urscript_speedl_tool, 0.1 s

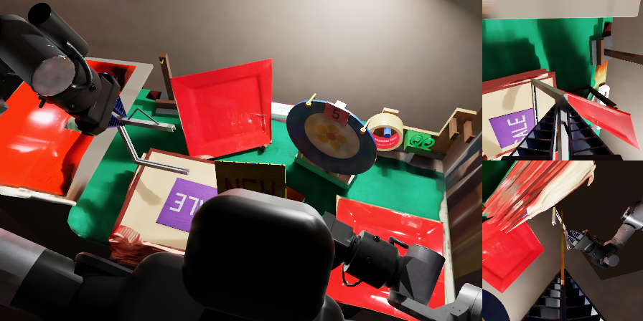R 74 665 328, -89 0 46, -38 -55 -74, 3. L -259 605 519, 12 92 36, 26 -38 89, 15. Camera 843, 0 83 56, 100 0 0

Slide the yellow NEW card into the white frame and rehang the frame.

speedl(in_tool([-0.077, -0.019, 0.112, -0.05, 0.03, -0.71]), a=5) # right
rq_move(255) # right
speedl(in_tool([0.000, 0.000, 0.000, 0.00, 0.00, 0.00]), a=5) # left
rq_move(255) # left
